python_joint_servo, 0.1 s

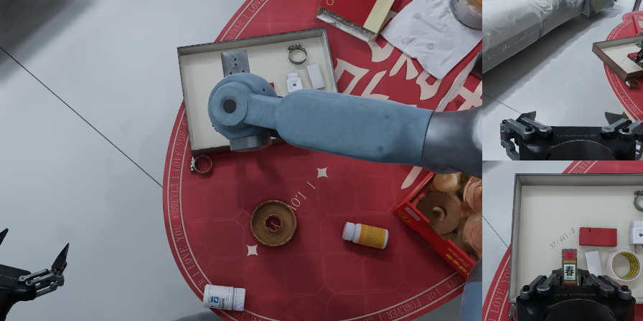R joints -155 -71 103 87 149 -19 63, 519 4 40, 25 4 -97, 13 -99 -1, 24. L joints 108 -79 -72 -135 -16 35 41, 299 330 129, 77 -22 -59, -25 -97 3, 104. Camera 163 4 1101, 25 -1 -97, -2 -100 0
right.servo_j([-2.703, -1.241, 1.797, 1.523, 2.595, -0.333, 1.098])
right.gripper.move(0.024)
left.servo_j([1.879, -1.375, -1.253, -2.350, -0.278, 0.611, 0.723])
left.gripper.move(0.104)

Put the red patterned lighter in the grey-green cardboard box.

right.servo_j([-2.720, -1.247, 1.787, 1.507, 2.578, -0.329, 1.083])
right.gripper.move(0.000)
